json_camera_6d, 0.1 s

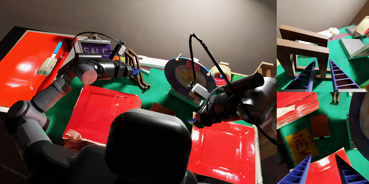R 205 87 780, -42 20 89, 62 -65 44, 60. L -3 -111 991, 78 -13 62, 61 40 -68, 35. Camera 843, 0 -56 -83
{"right": {"position": [0.205, 0.087, 0.780], "rotation": [-0.662, -0.736, -0.143, 0.623, -0.646, 0.441], "gripper": 0.060}, "left": {"position": [-0.003, -0.111, 0.991], "rotation": [0.160, -0.906, -0.392, 0.608, 0.403, -0.684], "gripper": 0.035}}

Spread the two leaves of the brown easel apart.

{"right": {"position": [0.205, 0.087, 0.780], "rotation": [-0.661, -0.737, -0.142, 0.625, -0.645, 0.441], "gripper": 0.060}, "left": {"position": [-0.018, -0.107, 0.978], "rotation": [0.158, -0.911, -0.380, 0.614, 0.392, -0.685], "gripper": 0.036}}
